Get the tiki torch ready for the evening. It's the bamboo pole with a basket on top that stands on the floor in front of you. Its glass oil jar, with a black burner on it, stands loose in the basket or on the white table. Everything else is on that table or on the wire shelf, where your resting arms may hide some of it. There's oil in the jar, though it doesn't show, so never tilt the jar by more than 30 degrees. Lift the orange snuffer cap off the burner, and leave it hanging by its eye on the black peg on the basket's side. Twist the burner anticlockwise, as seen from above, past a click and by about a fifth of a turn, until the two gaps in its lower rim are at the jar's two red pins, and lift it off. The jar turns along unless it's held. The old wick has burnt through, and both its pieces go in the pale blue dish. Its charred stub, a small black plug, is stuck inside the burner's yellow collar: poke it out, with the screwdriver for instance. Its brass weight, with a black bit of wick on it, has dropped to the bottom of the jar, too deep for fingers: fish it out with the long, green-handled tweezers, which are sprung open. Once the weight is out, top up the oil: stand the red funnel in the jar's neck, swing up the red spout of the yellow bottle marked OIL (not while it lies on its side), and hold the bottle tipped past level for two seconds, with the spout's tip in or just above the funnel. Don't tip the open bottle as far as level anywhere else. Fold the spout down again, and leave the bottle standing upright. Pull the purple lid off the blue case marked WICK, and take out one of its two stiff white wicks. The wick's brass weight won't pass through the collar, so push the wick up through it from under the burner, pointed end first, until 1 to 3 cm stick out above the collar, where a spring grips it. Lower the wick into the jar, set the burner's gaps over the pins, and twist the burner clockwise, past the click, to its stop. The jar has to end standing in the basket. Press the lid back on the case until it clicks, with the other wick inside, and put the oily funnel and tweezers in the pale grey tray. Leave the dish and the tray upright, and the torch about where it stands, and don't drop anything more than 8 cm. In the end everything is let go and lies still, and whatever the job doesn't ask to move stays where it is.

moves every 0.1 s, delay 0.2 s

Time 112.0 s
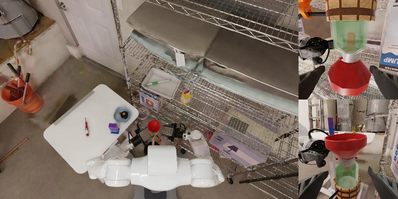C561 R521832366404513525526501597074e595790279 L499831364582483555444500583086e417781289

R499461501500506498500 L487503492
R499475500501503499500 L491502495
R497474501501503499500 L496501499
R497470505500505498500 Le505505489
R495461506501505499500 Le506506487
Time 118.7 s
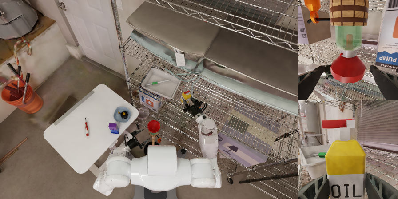C561 R560772409454502589589502546046e592792276 L492832360581483556443501582086e431790267

hold
hold
R499493499 L501498498497499500500
R499488498 L501496497494499499500
R495481491503497501490 L501493494490498497500
R492479484504494501490 L500490494486497496500
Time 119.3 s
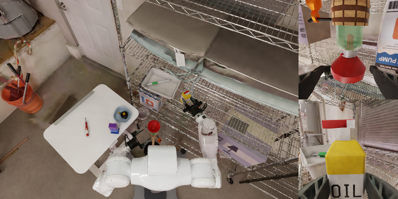C561 R560772408454503589589502546046e592792276 L493832360581484557443502582086e430790266

R486486476504491502490 L502489492484498496500
R483491471504489502490 L502488493485498496500
R486496476502491502490 L502491495489498497500
R486498476501491502490 L503492494490498497460
R482500472501489503490 L502492495488497497460
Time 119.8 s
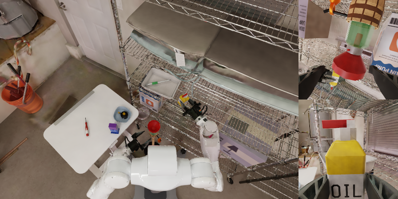C561 R554765399443497582582502557046e593791272 L493828357578494562441526576086e425784257

R483501474501489502490 L503493494488498497460
R484504475500491502490 L504493495489498497460
R483508472499492502490 L504494495488497497460
R482509472499492502490 L505494494488498497472
R485512473500493503490 L506494495488498497491
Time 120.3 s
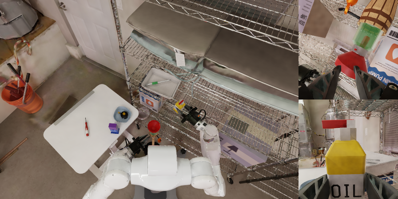C561 R545765387430494571571504570046e594789265 L495826354576504565440544567028e422779250

R486516472500493503490 L506494496488497497500
R488519474499493503490 L507494495488498497500
R495521476500492503490 L508494495488498497500
R501526476501491504490 L509494496487497497500
R504526479500493503490 L509495496488497497500
